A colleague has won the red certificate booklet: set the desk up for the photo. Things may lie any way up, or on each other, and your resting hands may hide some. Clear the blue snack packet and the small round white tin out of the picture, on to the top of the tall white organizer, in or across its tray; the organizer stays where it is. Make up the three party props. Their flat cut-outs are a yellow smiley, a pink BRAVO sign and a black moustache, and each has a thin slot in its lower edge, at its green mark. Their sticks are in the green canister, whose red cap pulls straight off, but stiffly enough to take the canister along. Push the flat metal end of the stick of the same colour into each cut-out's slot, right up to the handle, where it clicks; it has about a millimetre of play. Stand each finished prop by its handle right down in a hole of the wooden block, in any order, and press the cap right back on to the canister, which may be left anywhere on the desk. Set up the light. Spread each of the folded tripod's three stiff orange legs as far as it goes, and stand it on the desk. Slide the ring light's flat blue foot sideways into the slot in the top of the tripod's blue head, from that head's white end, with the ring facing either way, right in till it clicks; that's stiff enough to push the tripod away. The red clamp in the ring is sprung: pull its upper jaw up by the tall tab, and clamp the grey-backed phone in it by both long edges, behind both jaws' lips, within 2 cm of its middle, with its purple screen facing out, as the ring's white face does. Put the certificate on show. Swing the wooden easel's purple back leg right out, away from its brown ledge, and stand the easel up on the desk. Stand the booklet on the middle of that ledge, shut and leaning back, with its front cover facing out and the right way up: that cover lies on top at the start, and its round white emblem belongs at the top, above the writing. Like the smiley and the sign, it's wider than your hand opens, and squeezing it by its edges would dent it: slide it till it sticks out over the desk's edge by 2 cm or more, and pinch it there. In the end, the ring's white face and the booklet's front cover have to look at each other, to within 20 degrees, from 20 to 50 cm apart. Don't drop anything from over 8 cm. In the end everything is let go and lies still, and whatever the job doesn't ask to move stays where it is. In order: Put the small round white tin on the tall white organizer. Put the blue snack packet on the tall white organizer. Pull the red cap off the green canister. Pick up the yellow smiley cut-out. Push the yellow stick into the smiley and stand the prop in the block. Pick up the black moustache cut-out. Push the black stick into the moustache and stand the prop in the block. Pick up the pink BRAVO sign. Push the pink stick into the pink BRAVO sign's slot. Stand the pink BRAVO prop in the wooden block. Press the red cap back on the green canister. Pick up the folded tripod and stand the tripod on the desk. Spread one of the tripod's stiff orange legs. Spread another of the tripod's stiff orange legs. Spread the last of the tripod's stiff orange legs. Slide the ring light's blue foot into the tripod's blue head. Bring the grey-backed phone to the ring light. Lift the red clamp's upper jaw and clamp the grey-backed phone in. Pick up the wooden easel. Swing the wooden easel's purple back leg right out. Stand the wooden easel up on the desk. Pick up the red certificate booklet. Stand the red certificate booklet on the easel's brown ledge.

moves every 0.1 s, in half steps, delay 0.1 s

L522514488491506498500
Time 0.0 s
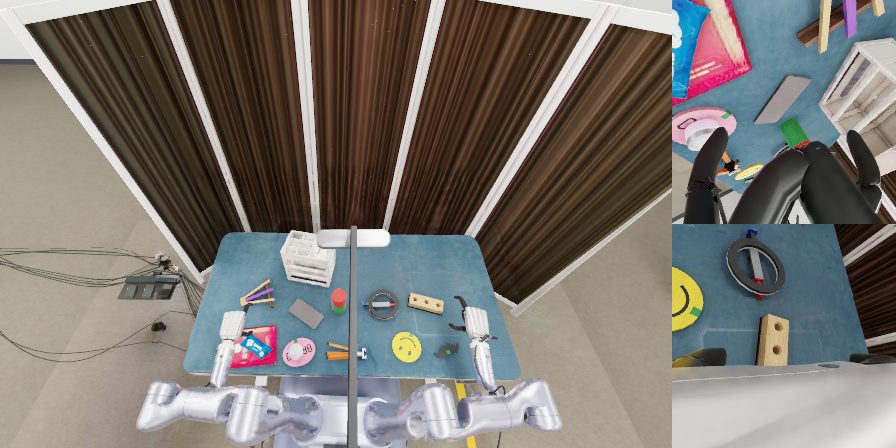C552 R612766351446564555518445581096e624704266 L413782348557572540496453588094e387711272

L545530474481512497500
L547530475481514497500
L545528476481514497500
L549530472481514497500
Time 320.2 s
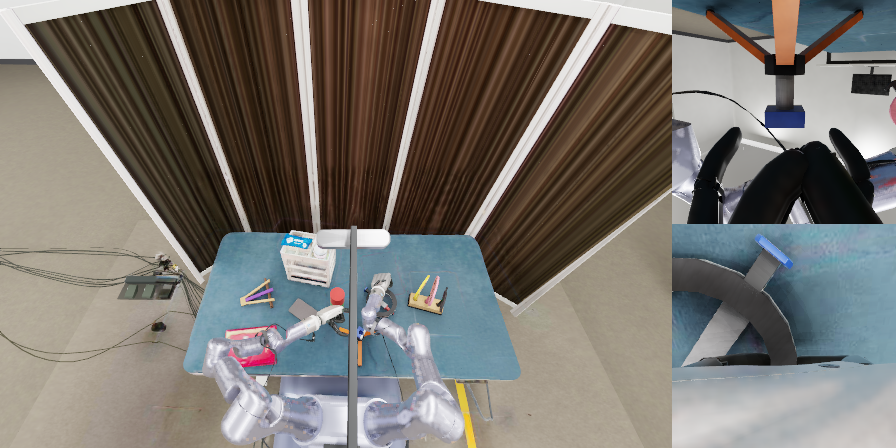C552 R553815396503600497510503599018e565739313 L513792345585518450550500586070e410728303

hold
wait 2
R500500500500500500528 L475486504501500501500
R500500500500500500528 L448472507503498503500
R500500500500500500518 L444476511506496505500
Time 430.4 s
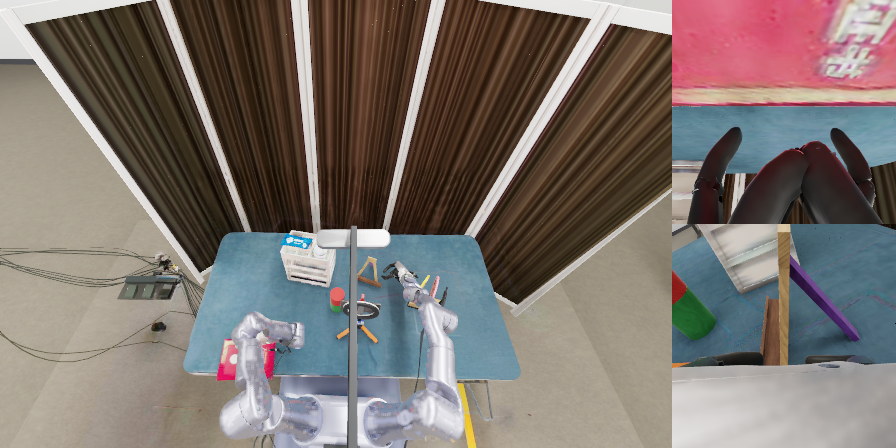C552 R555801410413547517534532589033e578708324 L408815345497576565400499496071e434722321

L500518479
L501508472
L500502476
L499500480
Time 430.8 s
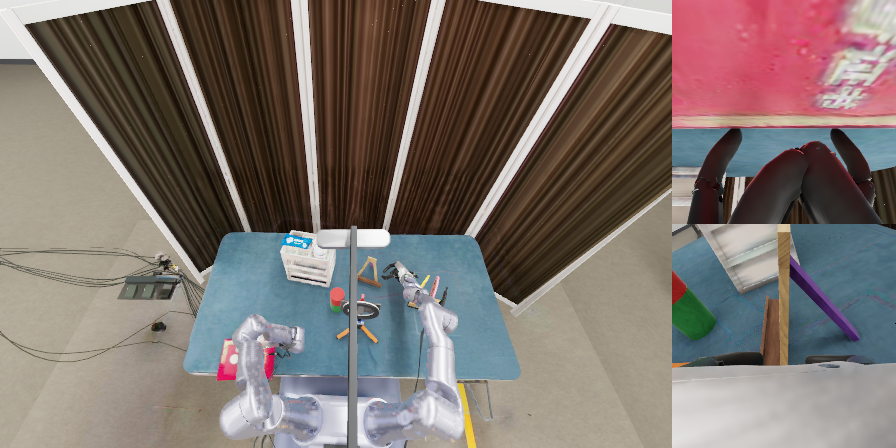C552 R555801410413547517534532589033e578708324 L408818342497576565400499496071e434724320

L498500482
L499502480
L499502480
L499502480
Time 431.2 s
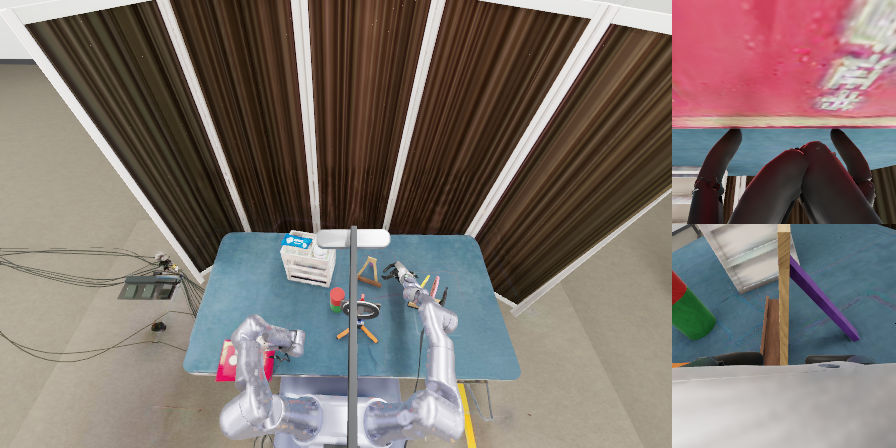C552 R555801410413547517534532589033e578708324 L408817339497575566400499496071e433724320

L497504479
L499504483
L499504486
L501504487
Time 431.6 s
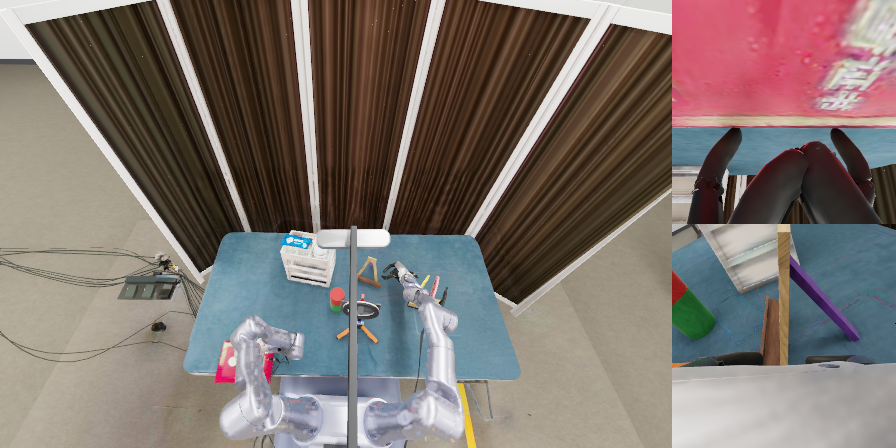C552 R555801410413547517534532589033e578708324 L408817338497575566400499496071e432725319

L499504489
L501504490
L501504490
L501504490
L501504490
L501504490
L500504492
L501504493
L501504493
L501504493
L501504493
L501504493
L501504493
L501504493
L501504493
L501504493
L500482500
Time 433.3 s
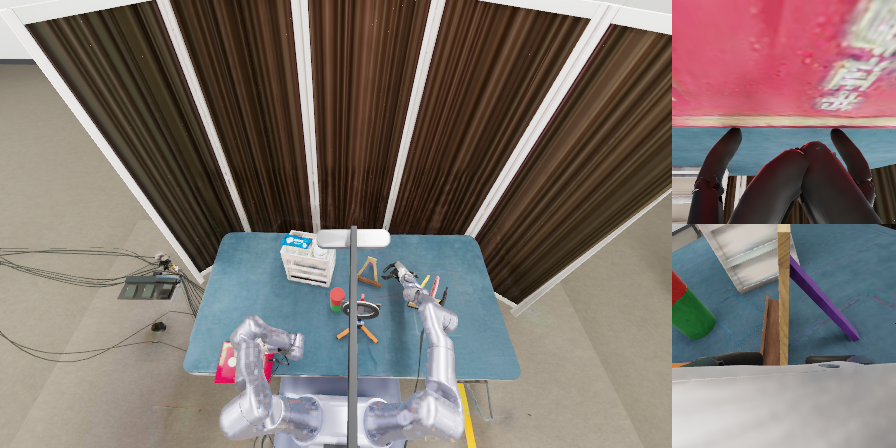C552 R555801410413547517534532589033e578708324 L408817337497575566400499496071e432724320

L502460507
L496448534500506500500
L489450554503512503500
L491470540504508501500
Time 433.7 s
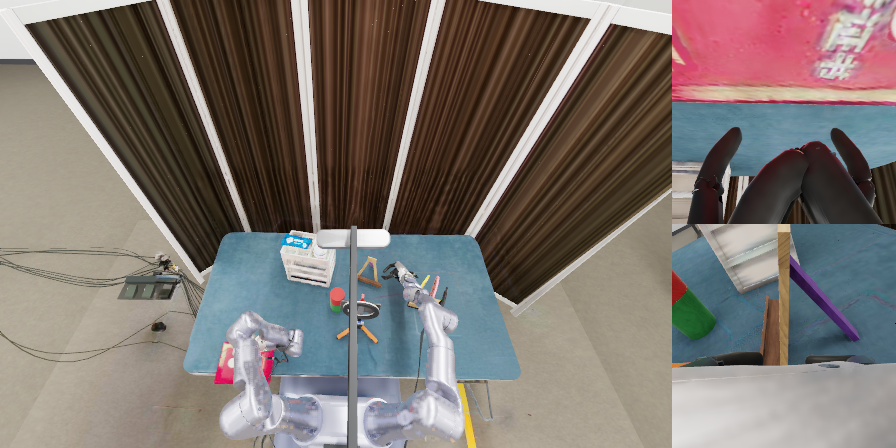C552 R555801410413547517534532589033e578708324 L408811338499578563400500498071e430719321

L498486520
L502494510
L499494510
L499494510
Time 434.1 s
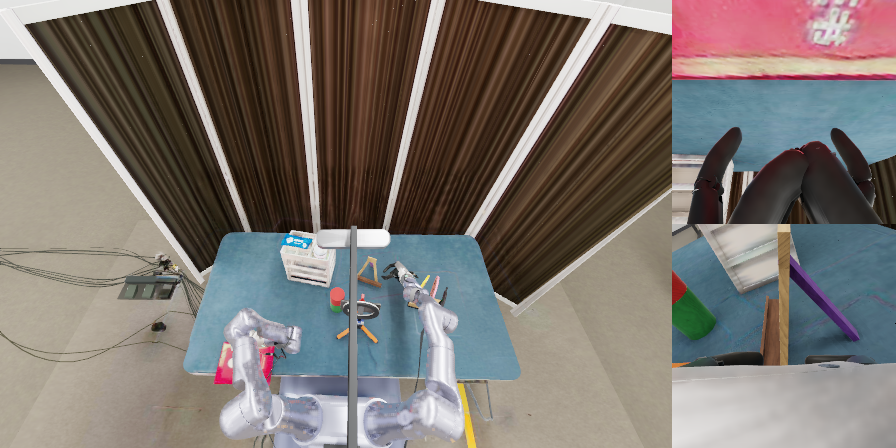C552 R555801410413547517534532589033e578708324 L407809341500577564400500501071e429716322

L499494510
L499496510
L499496510
L500496508
L500496508
L500496508
L500498506
L499498504
hold
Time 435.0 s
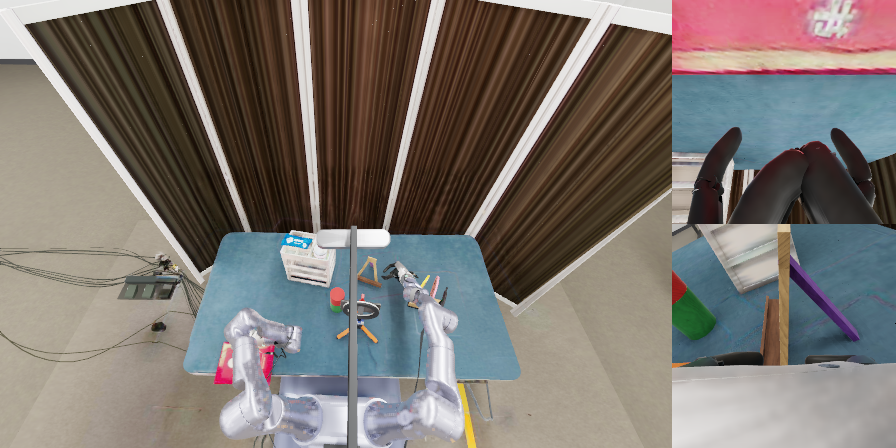C552 R555801410413547517534532589033e578708324 L407809342500577564400500501071e429717322

hold
L500522497
L498542493
L501540487
L502532489
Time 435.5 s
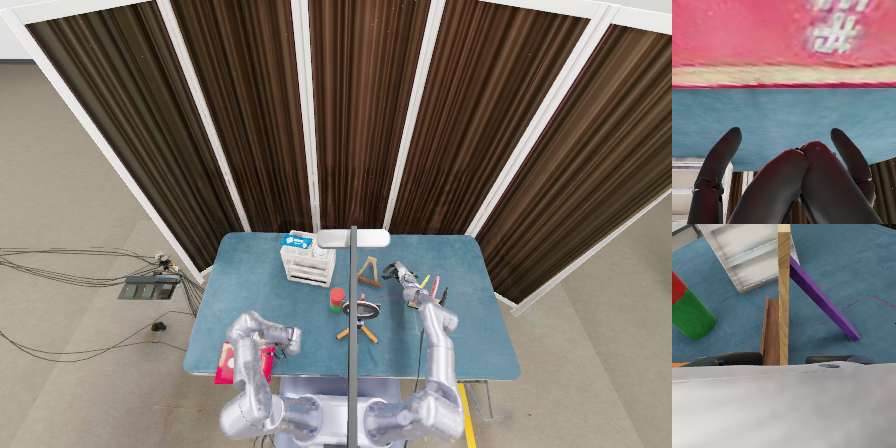C552 R555801410413547517534532589033e578708324 L407813342500576565400499501071e430720321

L501530493
L501522493
L501512484
L499506477
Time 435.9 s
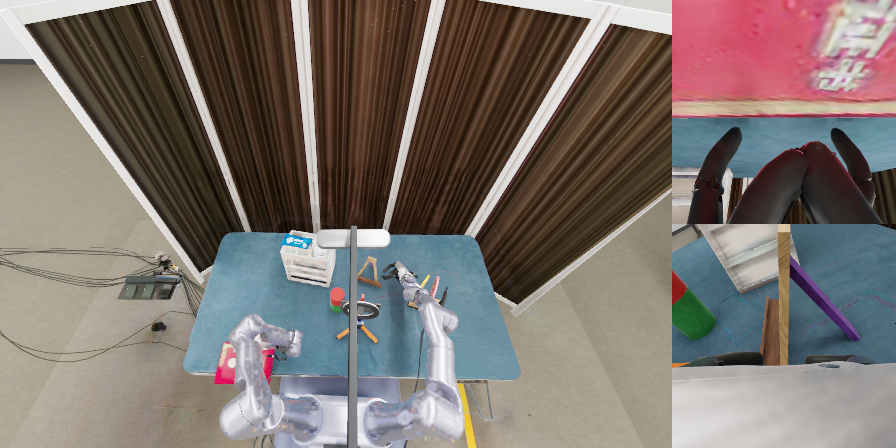C552 R555801410413547517534532589033e578708324 L407817341500576565400499501071e432723320

L500506476
L500504482
L501502484
L500502482
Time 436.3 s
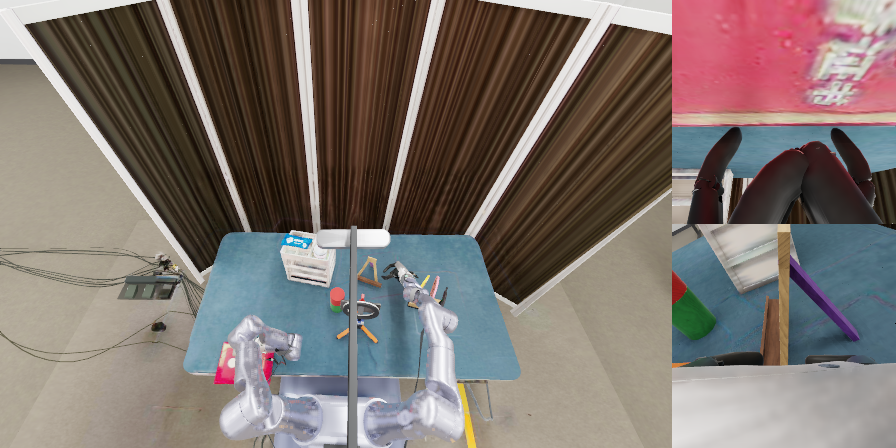C552 R555801410413547517534532589033e578708324 L407818338500576565400499501071e431724319

L500502482
L500502482
L501504484
L499504489
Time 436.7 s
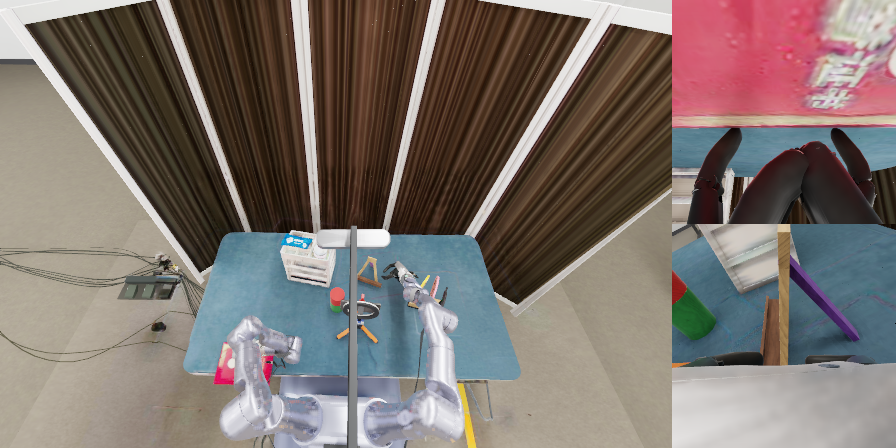C552 R555801410413547517534532589033e578708324 L407817336500576565400499501071e430724319

L501504490
L501504490
L500504492
L500504492
L500504492
L500504492
L500504492
L500504492
L501504493
L501504493
L500504492
L501482499
L500460506
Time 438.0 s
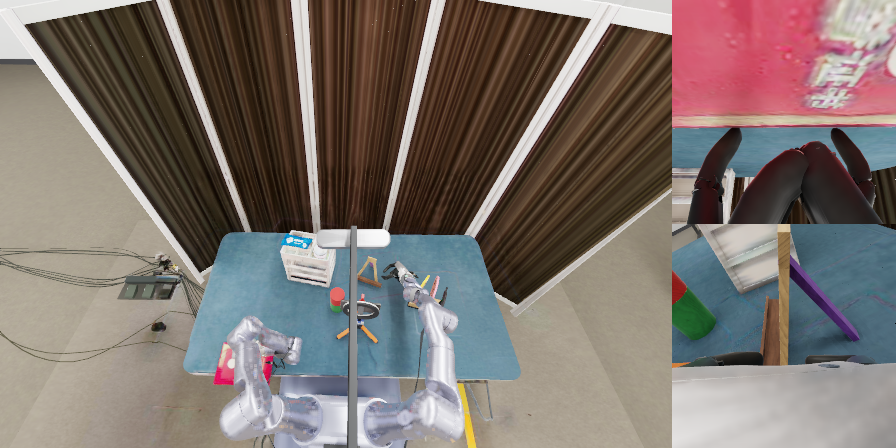C552 R555801410413547517534532589033e578708324 L407817335500576565400499501072e430723319

L500450530
L498452547504502501500
L500472533
L499488513
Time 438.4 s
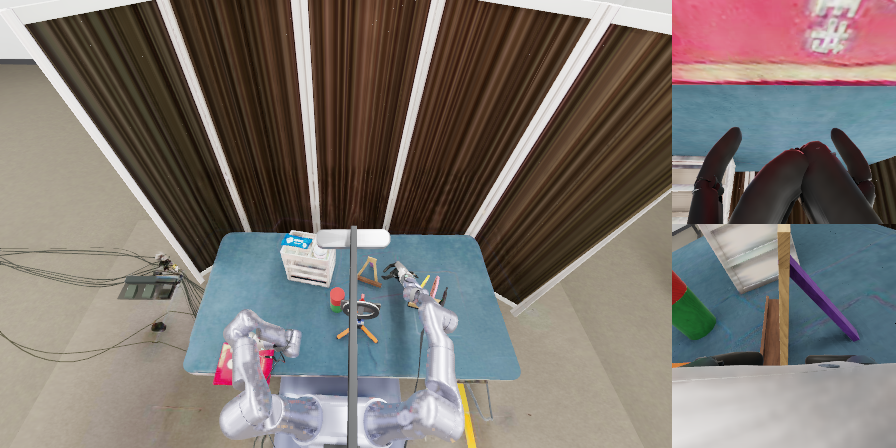C552 R555801410413547517534532589033e578708324 L407809340501577564400499501072e429717321

hold
L502498504
L502498504
L502498504
L502498504
L502498504
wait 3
L499522499
L498540496
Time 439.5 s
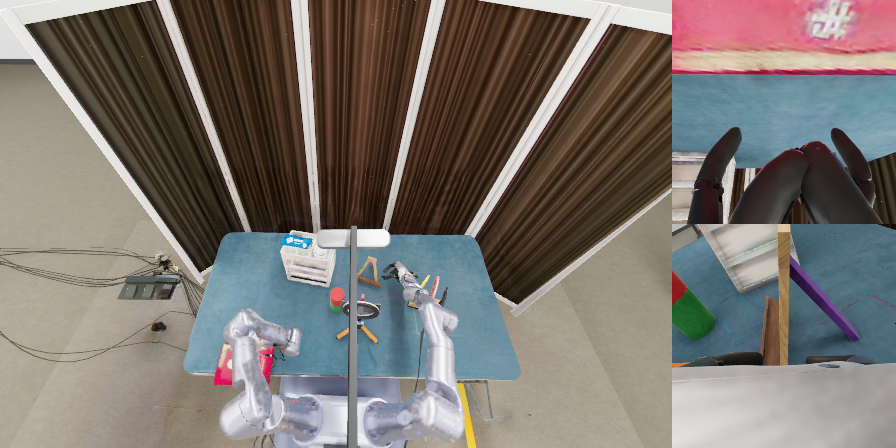C552 R555801410413547517534532589033e578708324 L407809341500576565400499502072e429717322

L501536490
L500530492
L498530496
L500524494
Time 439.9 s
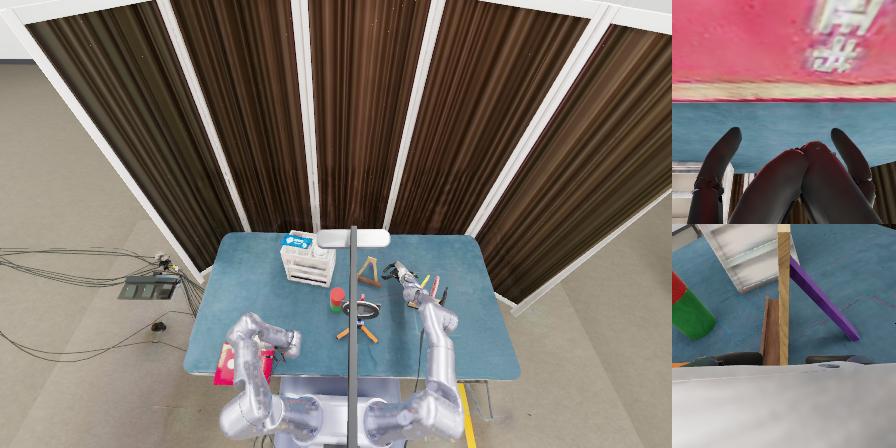C552 R555801410413547517534532589033e578708324 L406815340500576566400499501072e430721320

L501512487
L499506483
L500506482
L500504482
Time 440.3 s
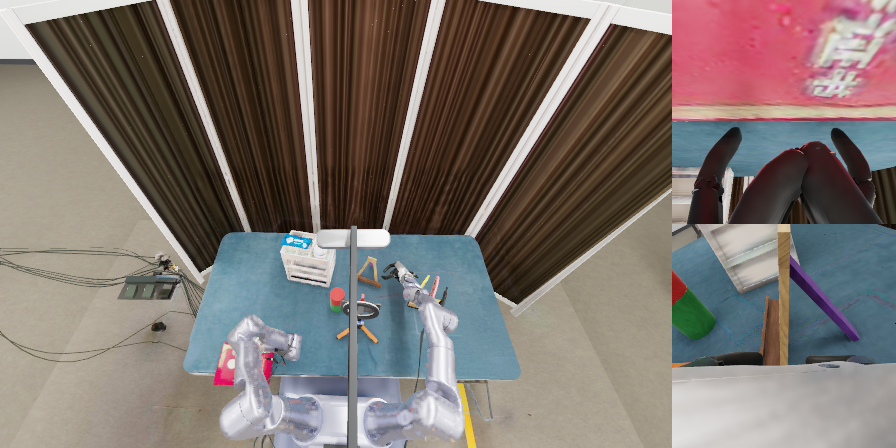C552 R555801410413547517534532589033e578708324 L406817339500576566400499501072e431724319

L499502483
L499502483
L499502483
L501502487
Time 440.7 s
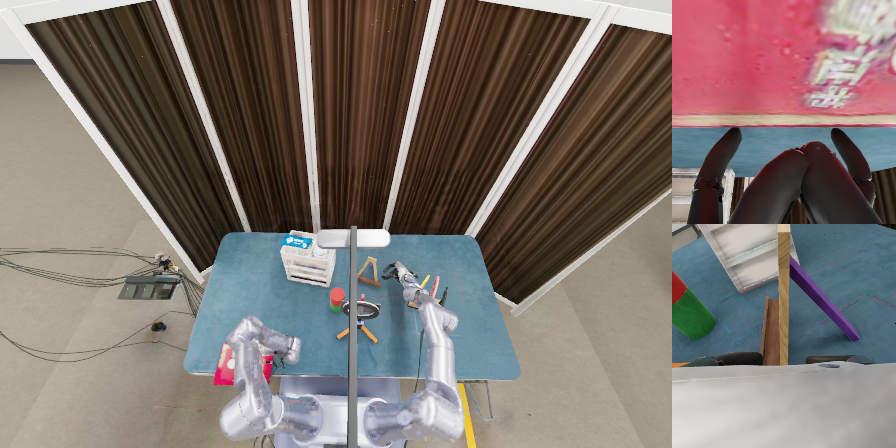C552 R555801410413547517534532589033e578708324 L406817336500576566400499501072e430724319

L501502493
L500504494
L500504494
L500502494
L500502494
L501502496
L501504496
L500504494
L500502494
L501502496
L501502496
L500502494
L500476503
L500450508
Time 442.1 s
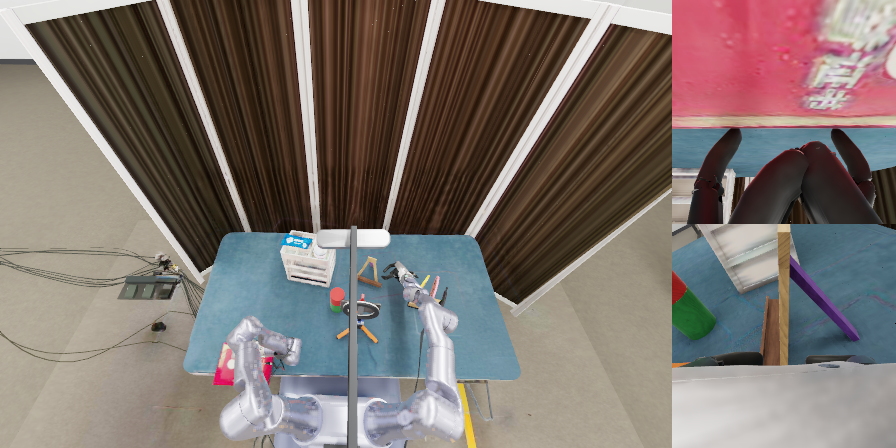C552 R555801410413547517534532589033e578708324 L407817335501576565400499502072e429723319

L495440506503496494500
L493446493505492486500
L486464479510486477494
L483478471513482471494
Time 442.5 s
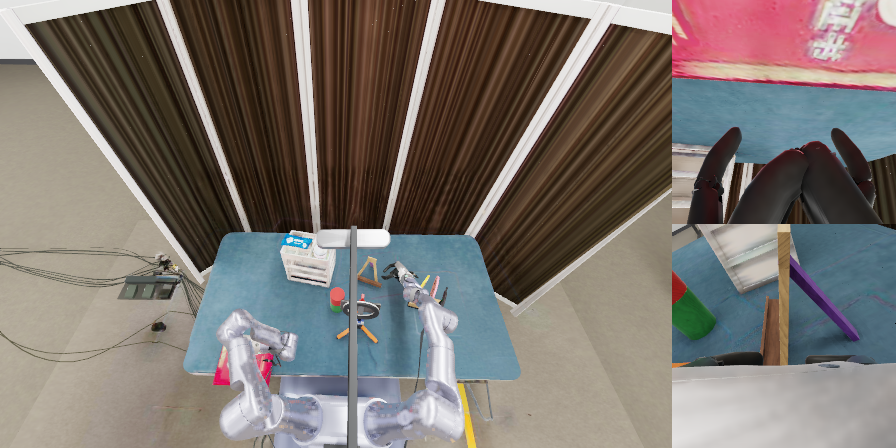C552 R555801410413547517534532589033e578708324 L407807335504574567400507498072e422713320

L482486460510482468494
L482486457510482468495
L483488450510482468495
L484490443508482467500
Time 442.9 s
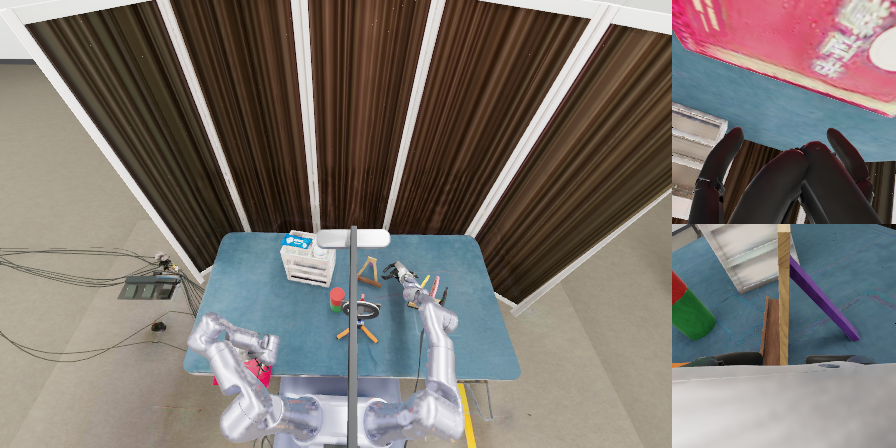C552 R555801410413547517534532589033e578708324 L404804327511566574406530487066e407703312

L484494434508482467495e421454408
L484496431507480468500e431454397
L486498429505480467495
L489500428508480467500
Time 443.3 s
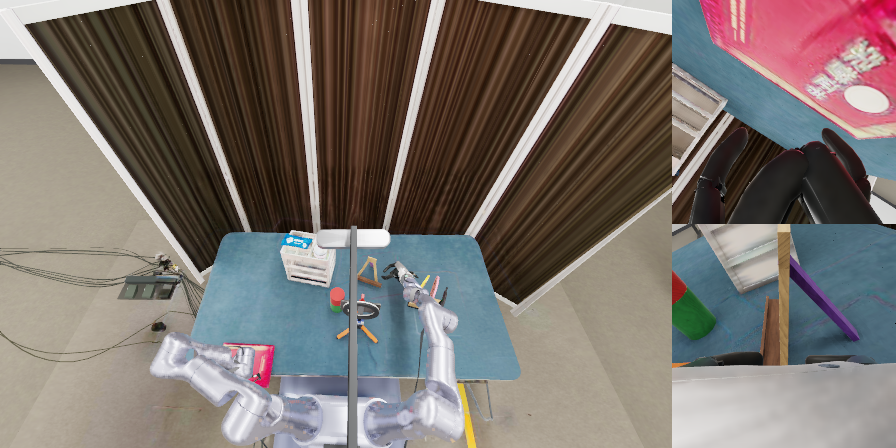C552 R555801410413547517534532589033e578708324 L403803315517558579418553478058e393694294

L491502430508480467495
L492506428508480467500
L494508432510480468495
L495512434508480470500
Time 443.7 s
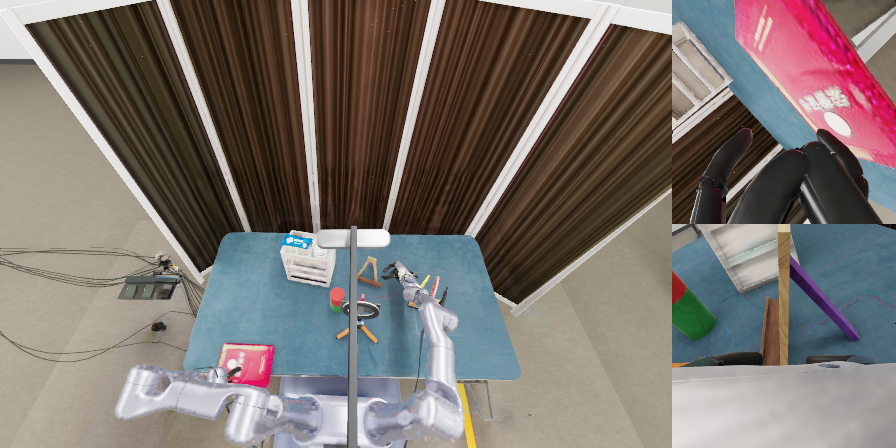C552 R555801410413547517534532589033e578708324 L402804302519548586437573474050e387686273

L501516442510482468495
L504518447512482468500
L510520456514482470500
L518524465517482469500
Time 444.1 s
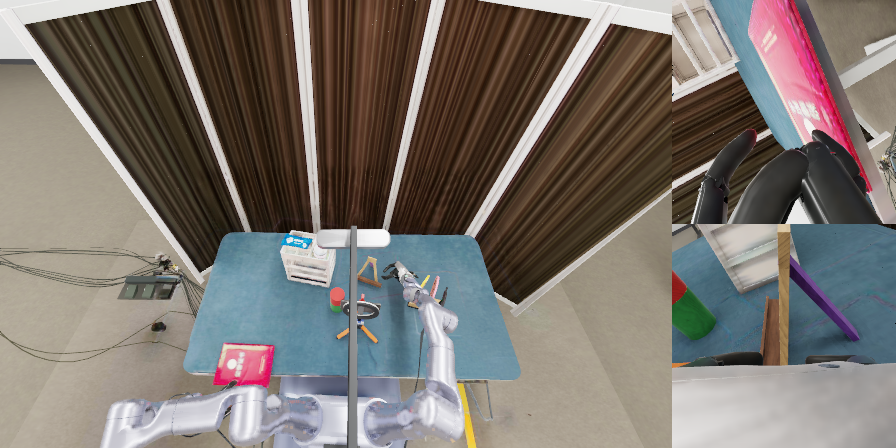C552 R555801410413547517534532589033e578708324 L402807292518536591458587474044e387685256

L524530479520482469500
L527532484521482471500
L529532494521484473500
L527528497517488478500
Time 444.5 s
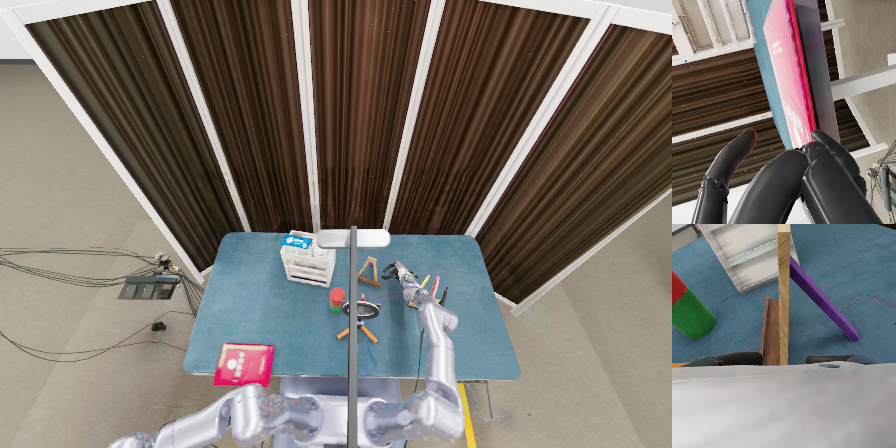C552 R555801410413547517534532589033e578708324 L406813288512520597479596483044e390695242

L524522500516490482500
L516512501509494490500
L513512501508494491500
L511512502508496491500
